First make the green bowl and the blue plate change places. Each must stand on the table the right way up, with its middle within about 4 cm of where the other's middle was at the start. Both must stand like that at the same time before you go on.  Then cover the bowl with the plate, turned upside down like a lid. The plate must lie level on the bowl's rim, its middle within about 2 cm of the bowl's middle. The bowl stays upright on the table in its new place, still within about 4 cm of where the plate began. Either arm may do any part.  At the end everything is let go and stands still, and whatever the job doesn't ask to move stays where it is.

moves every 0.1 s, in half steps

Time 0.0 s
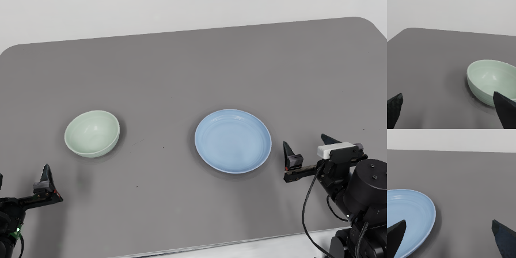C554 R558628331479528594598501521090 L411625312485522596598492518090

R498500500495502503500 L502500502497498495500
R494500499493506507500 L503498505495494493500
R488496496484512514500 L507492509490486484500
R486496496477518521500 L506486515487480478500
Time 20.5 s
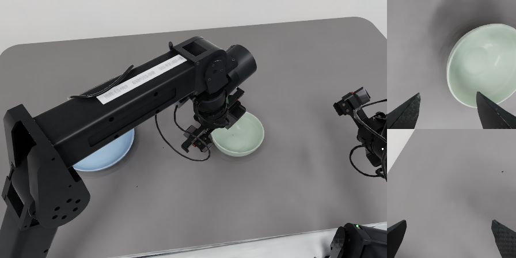C554 R585620340517558580560558445089 L511629334517597516570477567055

L498506498
L498506498
L498504500
L498504500
L498504500
L498504500
L484504500500496500500
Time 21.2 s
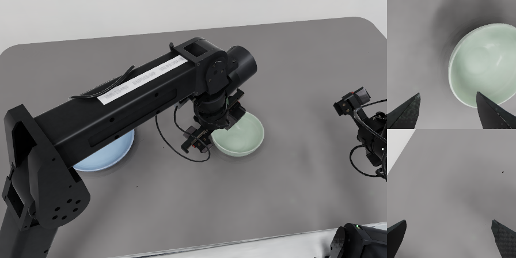C554 R585620340517558580560558445089 L510630333515598515571478567055

L470502500502492498500
L447494503509486495500
L435488505513482492500
L436490507513482492500
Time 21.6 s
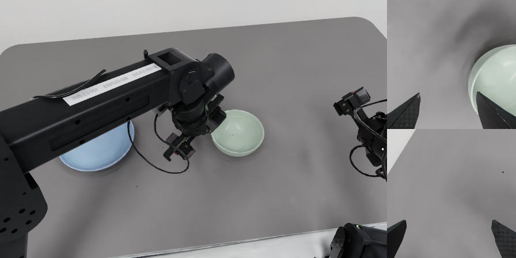C554 R585620340517558580560558445089 L499631331515597519565476572055

L437492505513482492500
L433494503513482492500
L429492502514482490500
L429492502516482490500
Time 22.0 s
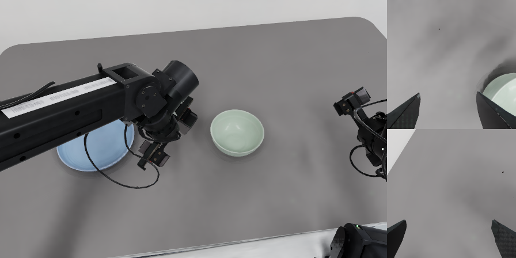C554 R585620340517558580560558445089 L485631330515595527556469577055

L429494500515482492500
L429496500513482492500
L428496498513480492500
L428496496516480490500
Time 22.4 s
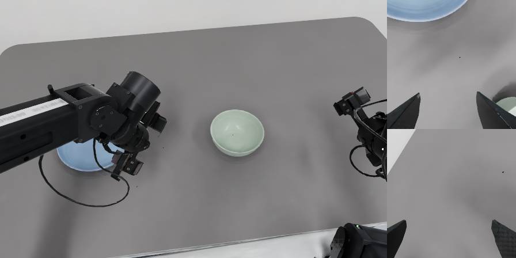C554 R585620340517558580560558445089 L471632328515592535546462580055

L428496494516482490500
L428498496515482492500
L428500494515482492500
L428500492515482492500
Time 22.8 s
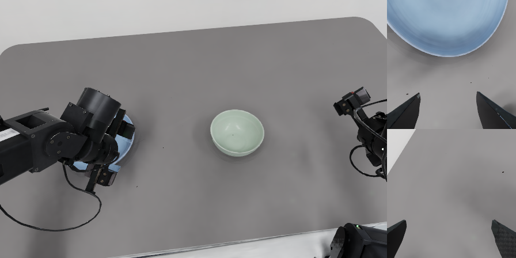C554 R585620340517558580560558445089 L456634325513589544534454582055

L429498490515482492500
L431500490515484492500
L435502489513486492500
L462498495511492493500
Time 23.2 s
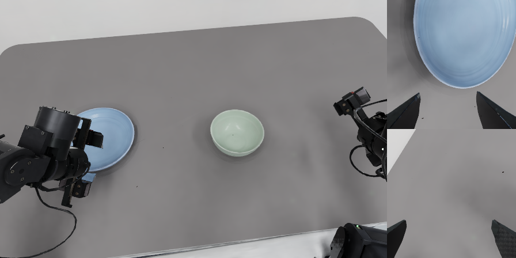C554 R585620340517558580560558445089 L442636322510585551522448583055

L468496496511494493500
L466496495511494493500
L465498493509492495500
L472496496509494495500
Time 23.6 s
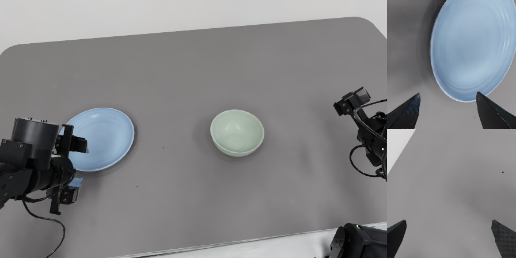C554 R585620340517558580560558445089 L435637320508583555515445582055

L478496499509496495500
L484494500508498497500
L488494500508500497500
L490494501506500497500
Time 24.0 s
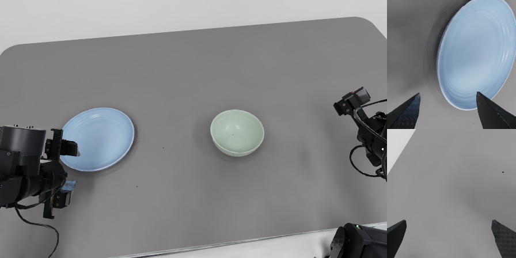C554 R585620340517558580560558445090 L431637319507582557512443581055

L490494501506500497500
L490494501506500497500
L490494501506498497500
L495492503506500497500
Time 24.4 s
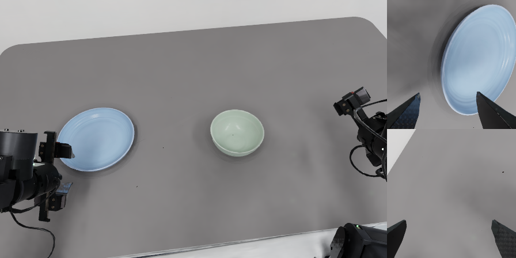C554 R585620340517558580560558445090 L429638318507581558510442581055

L501492504506502499500
L505490505506502499500
L503490505504502499500
L501490504
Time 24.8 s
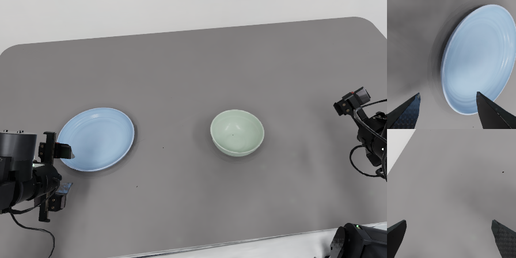C554 R585620340517558580560558445090 L429638318507581558510441580055

L501492504
L503492505
L503494505
L502496502
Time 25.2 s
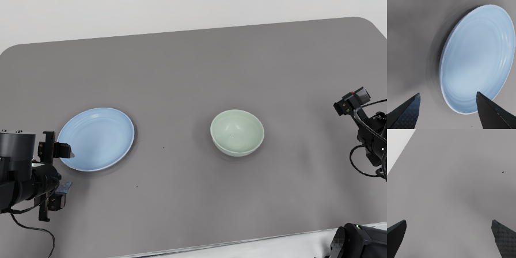C554 R585620340517558580560558445090 L429637319508580559510440580055

L502496502
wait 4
L501512508500500500496
L502524516
L504544527500500500487
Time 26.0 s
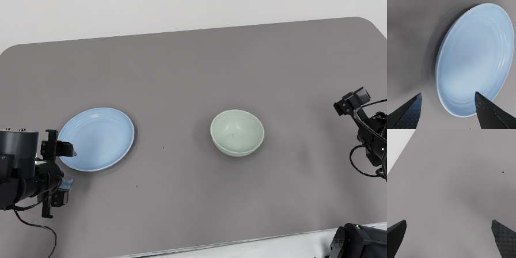C554 R585620340517558580560558445090 L429640321508580560510440579049

L505558533500500500489
L504554531502500500483
L502544527504500501488
L500530516502500500488
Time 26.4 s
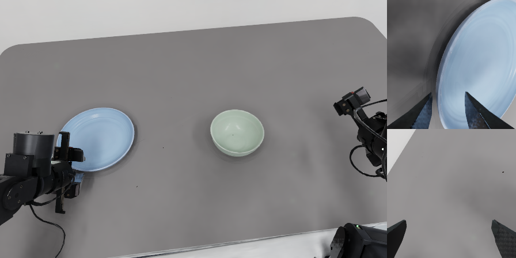C554 R585620340517558580560558445090 L430649326508580560510440579029

L499524510500500500493
L498520502500500500490
L499522496500500500493
L499514494498500500490
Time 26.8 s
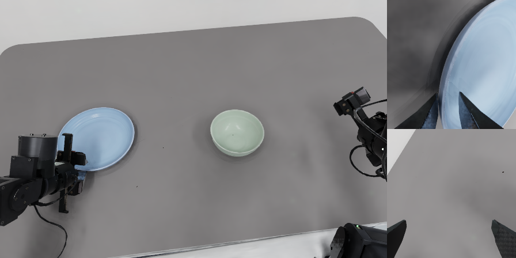C554 R585620340517558580560558445090 L430651328509579560510439579017

L499510496498500500493
L499506496
L497506495
L497506495
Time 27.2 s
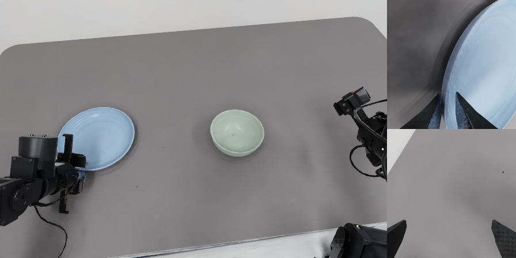C554 R585620340517558580560558445090 L430652327509579560510439579012

L499504496
L499504496498498502488
L499504496498498502488
L498504498
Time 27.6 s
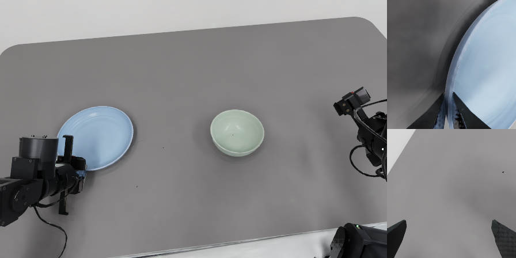C554 R585620340517558580560558445090 L430652327508580559511440579005

hold
hold
L500486502
L500472502
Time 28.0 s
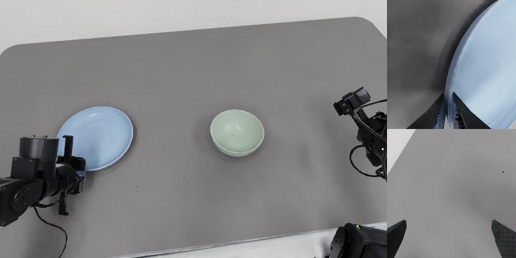C554 R585620340517558580560558445090 L430652326508580559510441580005

L500442502
L499418504
L500430502
L500452498
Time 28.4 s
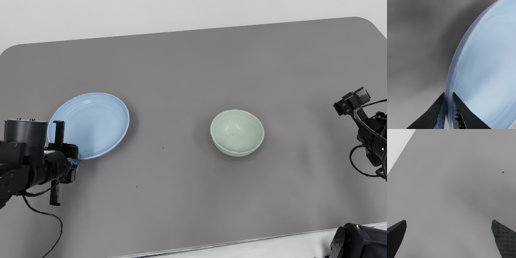C554 R585620340517558580560558445090 L430640327508580560510440579005

L501480496
L500486500
L499492504
L501490506
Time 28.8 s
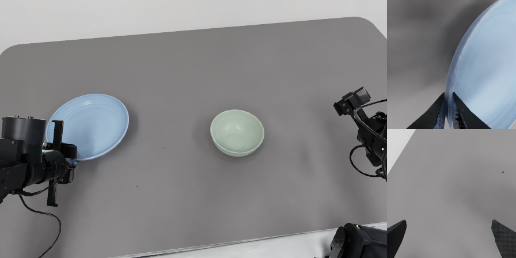C554 R585620340517558580560558445090 L430639326508581558510441580005

L501490506
L501490506
L501494504
L500494502
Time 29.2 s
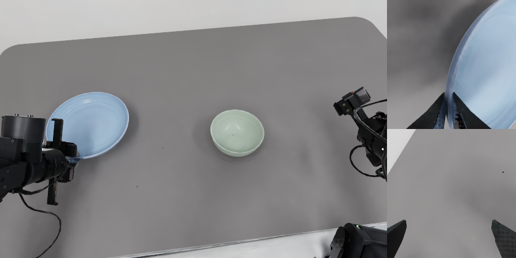C554 R585620340517558580560558445090 L430638327508580559510440580005

L500496502
hold
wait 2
L504498503504504503496
L508494503505508505496
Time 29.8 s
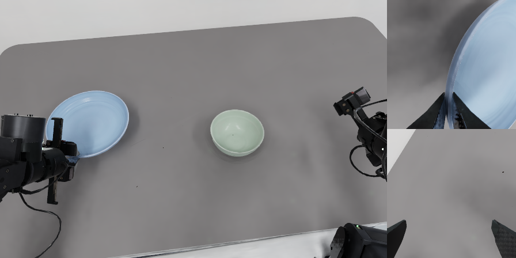C554 R585620340517558580560558445090 L431637327508580560511439579005

L517486506510520512496
L523484507514528518496
L529480510517532523496
L531478512519534525496
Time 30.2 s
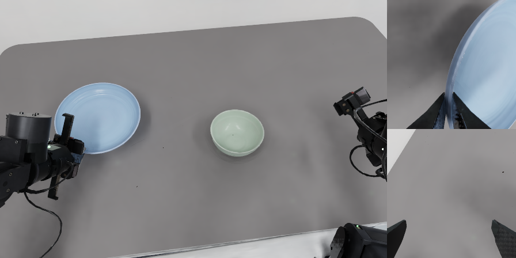C554 R585620340517558580560558445090 L435634329510575565530435570005

L531478510519534525496
L529478510519534525496
L529478510521534525496
L531478512520536527496
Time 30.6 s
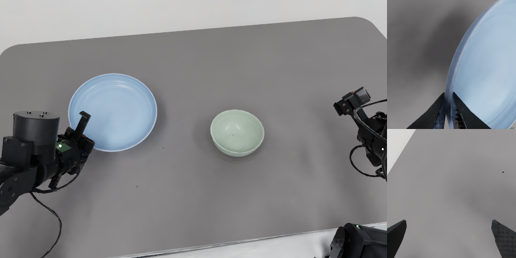C554 R585620340517558580560558445090 L441629331514569571552434554005

L531476512520536527496
L531476512519534525496
L533474513521534525496
L534472515521536523496
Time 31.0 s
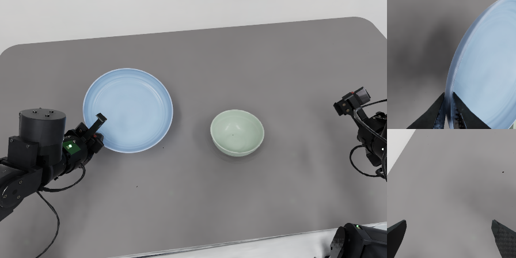C554 R585620340517558580560558445090 L446626333519564575572439534005

L536470515523534525496
L539470513523534525496
L539468511527532526496
L537468513529528526496
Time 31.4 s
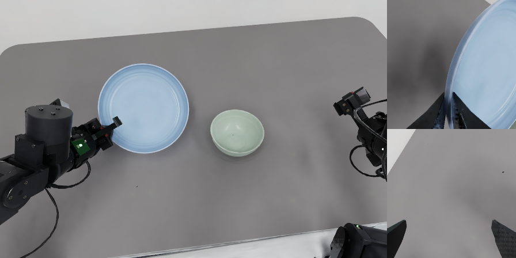C554 R585620340517558580560558445090 L453621335525557579585448510005

L539468511529528526496
L537472511527526526496
L537472511526526528496
L539470511528528528496
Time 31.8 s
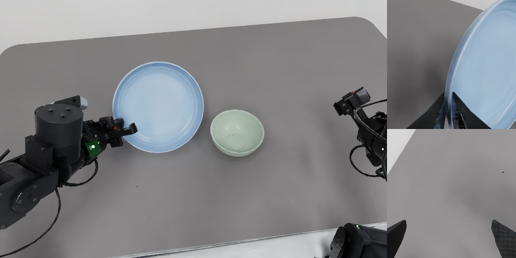C554 R585620340517558580560558445090 L459616337529549582593464489005

L539468511529528526496
L539466511529528526496
L541466510529528526496
L543466510529528524496
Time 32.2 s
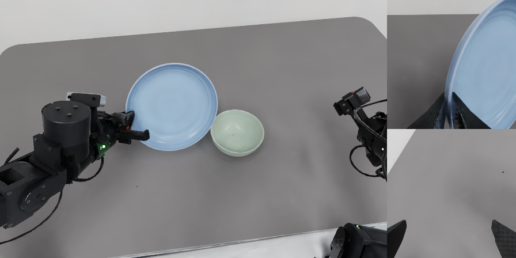C554 R585620340517558580560558445090 L465612338535541584594483470005

L543466508529528524496
L543466508531528525496
L546466506533526525496
L546468506533524525496
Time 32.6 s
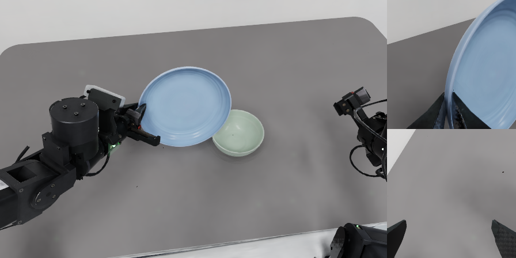C554 R585620340517558580560558445090 L472607340541533585589505455005

L546466504535520525496
L546466504535518525496
L544466504537518525496
L542466506537518525496
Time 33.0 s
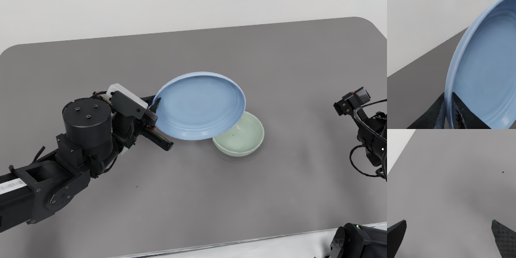C554 R585620340517558580560558445090 L480603341546524585580529448005

L544466506537518523496
L544466504535518523496
L544466502535518523496
L546466502535520525496
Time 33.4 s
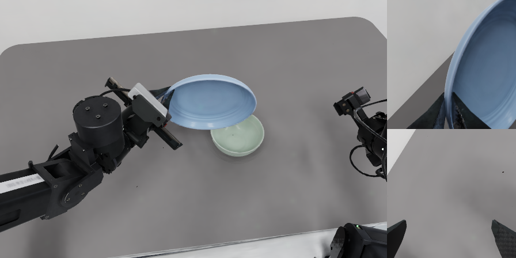C554 R585620340517558580560558445090 L487598342551515585569552449005

L546470500537520525496
L547474498537520525496
L547484496537516523496
L549490497537512521496
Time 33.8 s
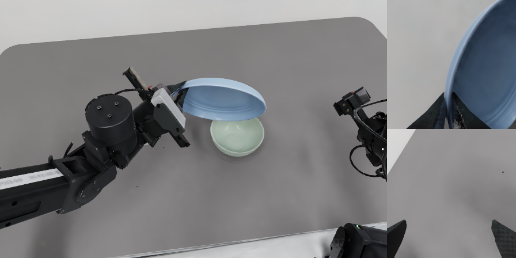C554 R585620340517558580560558445090 L495596343558506581553573457005

L547500496539510522496
L545504496541508522496
L543506496544506520496
L543508496542506520496
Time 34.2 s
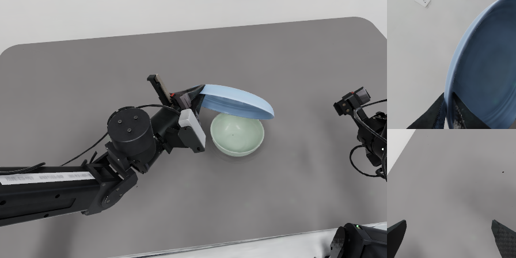C554 R585620340517558580560558445090 L503598343561496579539588473005

L541508496542506520496
L541506496542506520496
L541504494542506520496
L540504491538506517496
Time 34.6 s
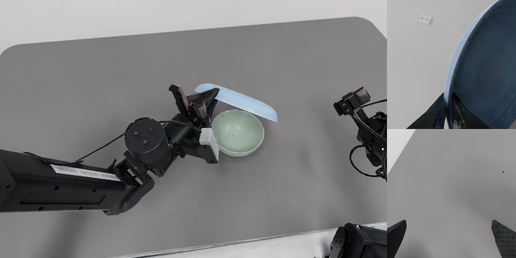C554 R585620340517558580560558445090 L510601343564487576526596495005

L531504492528506514496
L525502491523506511496
L521502493521506509496
L521506493519506509496
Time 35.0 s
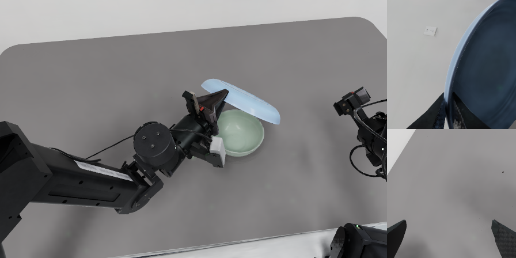C554 R585620340517558580560558445090 L514602343567482572519598508005

L519506493517504508496
L517504492513504506496
L517506492513504506496
L517508494513506506496
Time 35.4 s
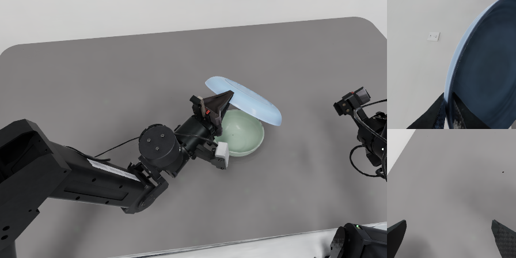C554 R585620340517558580560558445090 L517602343568479570515598516005

L513506494509504505496
L507502493504504503496
L503500494
L503502494
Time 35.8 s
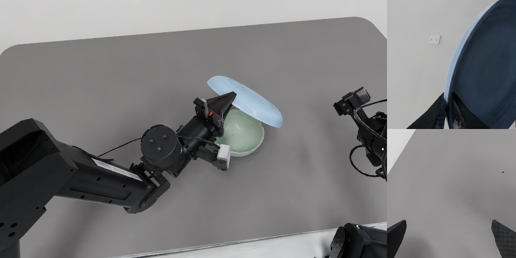C554 R585620340517558580560558445090 L518603343569478569513598518005

L503502494
L503502494
L503502494
L501502496
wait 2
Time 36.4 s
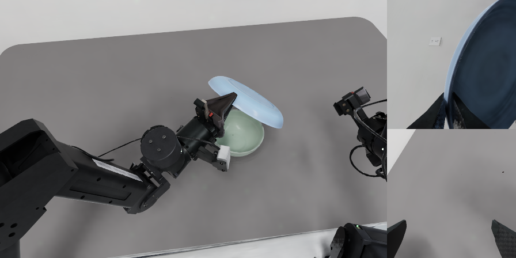C554 R585620340517558580560558445090 L518603342569478568513597518005

hold
hold
L500510500
L498518500
L496540497498502498496
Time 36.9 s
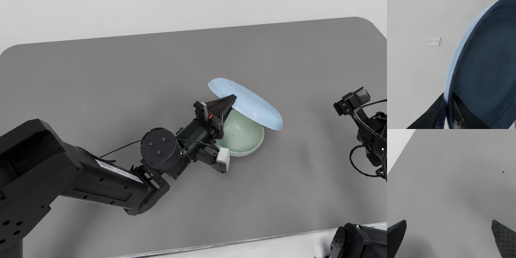C554 R585620340517558580560558445090 L518605342570478568514597518005

L497552495498504498496
L493550491
L490538488498504498496
L484522486
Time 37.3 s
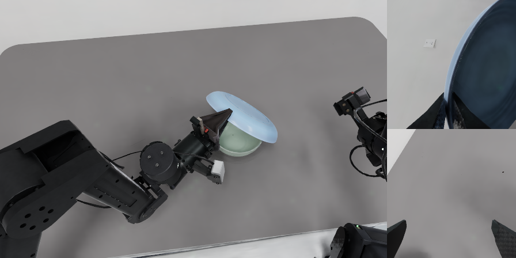C554 R585620340517558580560558445090 L516614340571478567514598516005

L482514485
L486508488500500498514
L489506492
L491512493495500503500
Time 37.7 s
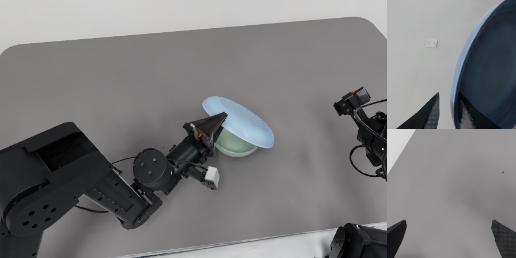C554 R585620340517558580560558445090 L514615337571477566516597517017

L491520493491500507493
L489524492488500510500
L489524492486500510500
L491528493486498512510
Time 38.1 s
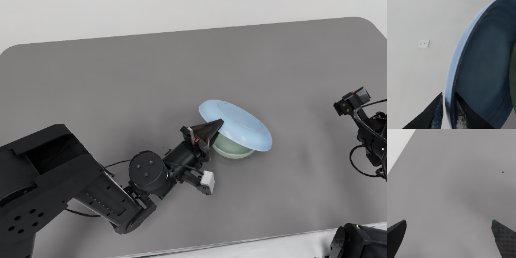C554 R585620340517558580560558445090 L512617336572484567511599512011

L491530493486498512510
L491530495486498512512
L491528495488498512506
L492522497491498509500
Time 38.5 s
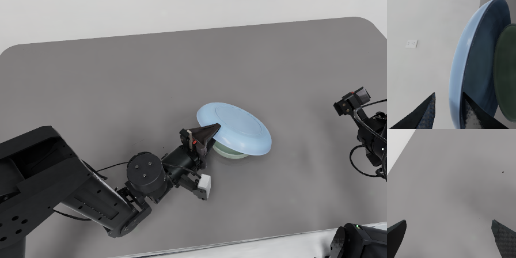C554 R585620340517558580560558445090 L511621334573492568505600506024

L494522497491498509506
L494522497491498509506
L494522497489500509500
L496520497491500507500
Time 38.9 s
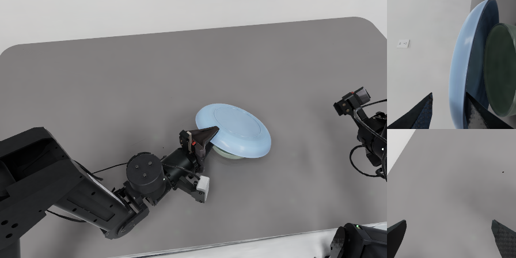C554 R585620340517558580560558445090 L510623334573498569501600502030

L496518497493500507500
L496514499493498505500
L498510500
L498508500
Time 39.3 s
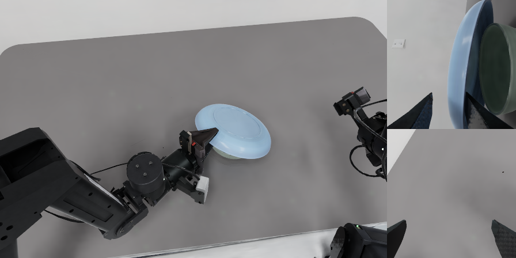C554 R585620340517558580560558445090 L510624333573500569500600500030

L498508500
L498508500
L498508500
L498506500
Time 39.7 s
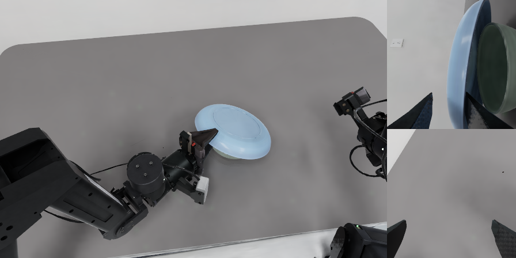C554 R585620340517558580560558445090 L509625333572502569499600499030

hold
hold
hold
hold
L500502498497500504513
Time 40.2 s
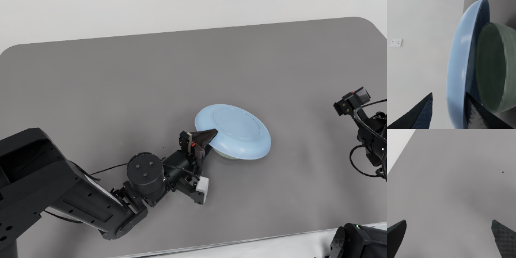C554 R585620340517558580560558445090 L509626333572502569499600498033

L500504498493500509513
L503508496486500514528
L503514494481500520522
L503514496481500522526
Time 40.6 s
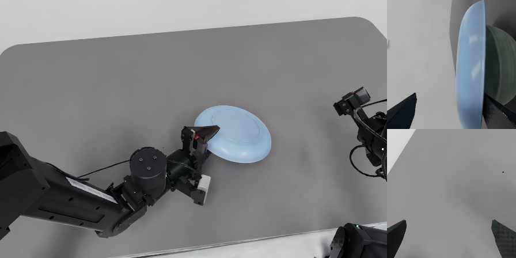C554 R585620340517558580560558445090 L509626332572514568490599490066

L500514498481500522516
L498516500481500520518
L496516497483500518511
L498520498486500514508
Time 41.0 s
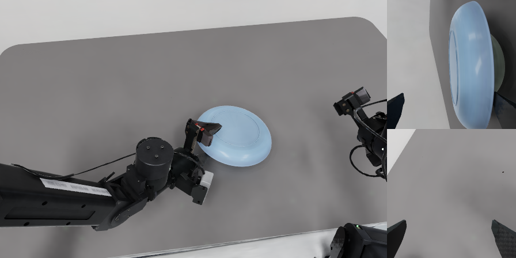C554 R585620340517558580560558445090 L509629332569530566479595479087

L500524500490500513500
L504528503493502509500
L506528503493502507500
L505530505493502507500
